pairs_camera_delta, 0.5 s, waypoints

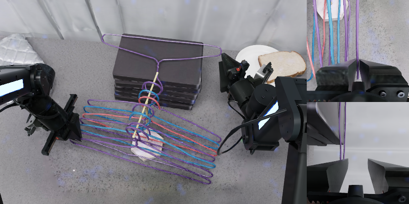R 191 -112 865, -36 -80 48, 0 -51 -86, 34. L -196 95 828, 38 58 72, -30 81 -50, 4. Camera 872, 1 -51 -86

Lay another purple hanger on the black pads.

R: position x=+2 y=-10 z=-20 rotation rx=-1.0 ry=-0.4 rz=-0.5 grip=+1 | L: position x=+0 y=-5 z=-9 rotation rx=+0.5 ry=+0.2 rz=+0.4 grip=-4
